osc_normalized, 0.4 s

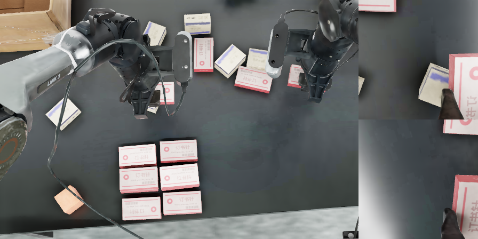R 325 -218 59, 0 0 -100, 97 -24 0, 38. L 304 66 73, -1 -16 -99, -100 3 0, 38. Camera -3 -1 853, 31 3 -95, -3 -100 -4

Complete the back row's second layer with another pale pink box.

[0.003, -0.001, 0.001, 0.000, 0.000, 0.000, 0.37, 0.000, 0.000, 0.000, 0.000, 0.000, 0.000, 0.39]
